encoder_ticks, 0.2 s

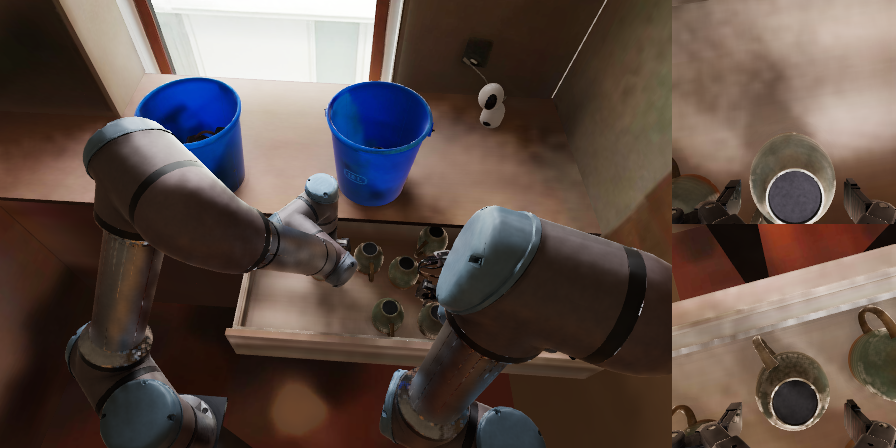R joints 71 -81 149 -157 -90 -4, 339 -275 -37, 0 1 -100, 26 97 1, 88. L joints 48 -59 116 -147 -90 -31, 485 46 -62, 0 0 -100, 17 99 0, 88. Camera -92 -13 946, 57 2 -82, 7 -100 2
2854,1122,3741,264,1028,2007,88,2599,1378,3368,377,1022,1692,88

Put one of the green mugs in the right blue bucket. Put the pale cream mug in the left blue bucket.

2856,1239,3761,127,1028,2008,88,2600,1416,3372,337,1022,1692,88
